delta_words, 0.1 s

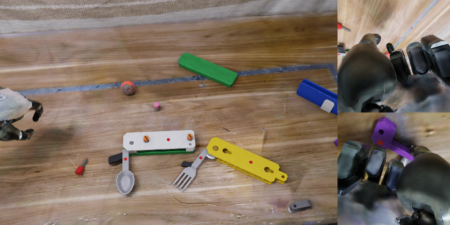R 551 872 430, -18 96 19, -71 1 -70, 11, tips -6 -149 240, -7 -167 241, 5 -144 145, 30 -140 147, 46 -147 132. L -322 741 482, 4 98 21, 19 -21 96, 19, tips -44 149 232, -43 178 230, -22 150 141, 1 149 140, 15 160 128. Camera 881, 0 82 57, 100 0 0

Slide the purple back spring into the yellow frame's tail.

R left 1 down 3 near 2 tipaway 0 close 11l500500500 L right 0 tipaway 0 open 2t500501500i500499500
